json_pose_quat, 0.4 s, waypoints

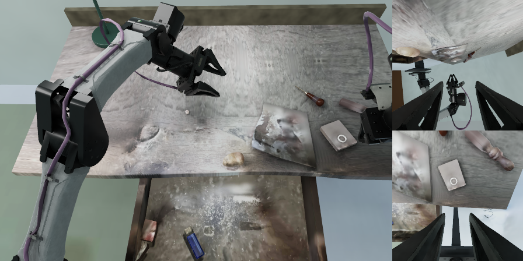R 330 -325 125, 15 -3 -99, 9 -99 4, 41. L 469 22 138, -9 -83 -55, 95 -24 22, 56. Camera 19 29 672, 50 7 -86, 5 -100 -5
{"right": {"position": [0.330, -0.325, 0.125], "rotation": [0.018, 0.996, 0.047, 0.076], "gripper": 0.041}, "left": {"position": [0.469, 0.022, 0.138], "rotation": [0.363, 0.724, 0.499, -0.309], "gripper": 0.056}}

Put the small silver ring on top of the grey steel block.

{"right": {"position": [0.331, -0.324, 0.126], "rotation": [0.017, 0.996, 0.047, 0.078], "gripper": 0.042}, "left": {"rotation": [0.362, 0.724, 0.499, -0.310]}}
